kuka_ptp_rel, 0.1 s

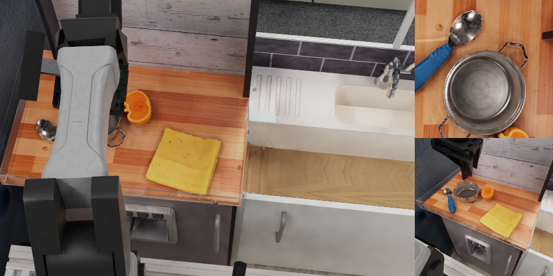R joints 9 81 70 -64 -16 -84, 287 49 228, 20 31 -93, 97 5 22, 32. Camera -203 -152 1128, 44 5 -90, 11 -99 0

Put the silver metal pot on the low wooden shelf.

PTP_REL {A1 0.00, A2 0.05, A3 0.07, A4 -0.12, A5 0.01, A6 0.00}
GRIP(31.8)
